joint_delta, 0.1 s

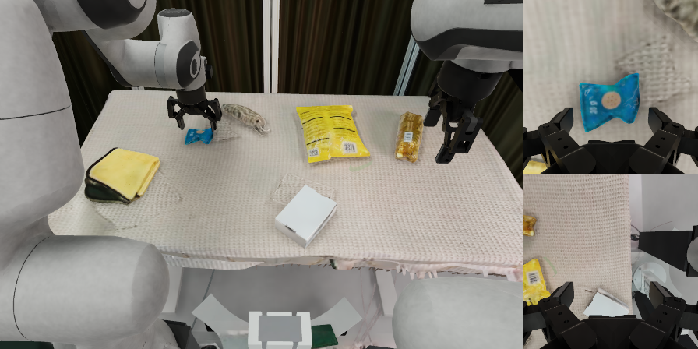R joints 0 -40 1 -154 0 113 45, 328 -247 297, -2 -2 -100, -100 -2 2, 85. L joints 6 29 -3 -118 3 147 -46, 590 272 45, 0 0 -100, 2 -100 0, 85. Camera -118 0 699, 64 8 -76, 11 -99 -1

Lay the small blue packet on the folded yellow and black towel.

L498519504503500516492500
